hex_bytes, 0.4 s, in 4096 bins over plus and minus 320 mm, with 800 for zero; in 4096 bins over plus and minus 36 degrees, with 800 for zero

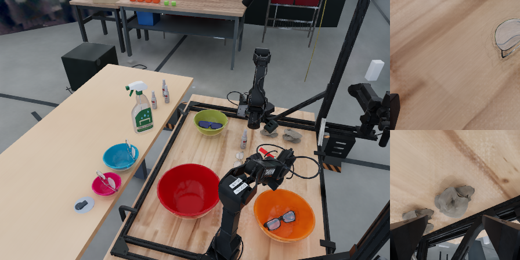R 365 906 1132, 45 85 28, -51 -2 86, 79. L 211 852 748, -37 66 65, 88 1 48, 79. Camera 981, 0 64 77, 100 0 0

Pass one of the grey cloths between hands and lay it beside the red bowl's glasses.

8037FE8968068087FC000800800800800800800000
